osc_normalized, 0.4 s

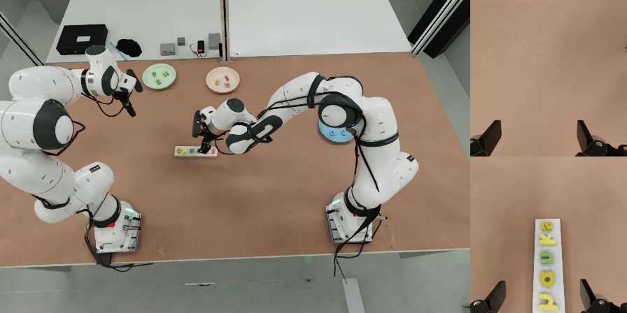R 316 148 103, 4 51 -86, 100 -6 1, 89. L 470 476 185, 0 0 -100, -86 -51 0, 89. Camera -311 2 1197, 45 -2 -89, -4 -100 0

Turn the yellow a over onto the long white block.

[0.000, -0.015, 0.105, -0.291, 0.025, 0.006, -1.00, 0.000, 0.000, 0.000, 0.000, 0.000, 0.000, -0.99]
